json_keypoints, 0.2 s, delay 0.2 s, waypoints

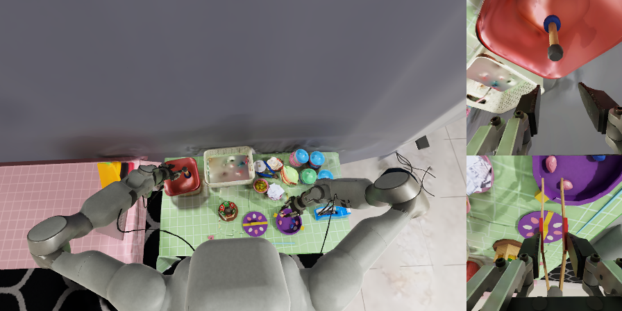R 284 -233 124, -17 48 -86, -94 -34 0, 30. L 508 260 205, 46 -32 -83, 57 82 0, 41. Camera 69 -4 1486, 36 0 -93, -4 -100 -1
{"right": {"points": [304.3, -290.3, 226.7, 307.2, -224.2, 123.5, 260.0, -241.1, 123.6]}, "left": {"points": [453.4, 298.3, 304.0, 526.0, 284.7, 204.6, 491.0, 234.5, 204.8]}}

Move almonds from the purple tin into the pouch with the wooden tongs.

{"right": {"points": [305.1, -296.6, 225.8, 306.3, -231.7, 122.1, 261.5, -248.3, 122.2]}, "left": {"points": [454.2, 298.1, 305.0, 526.2, 285.5, 204.9, 490.4, 234.4, 205.0]}}
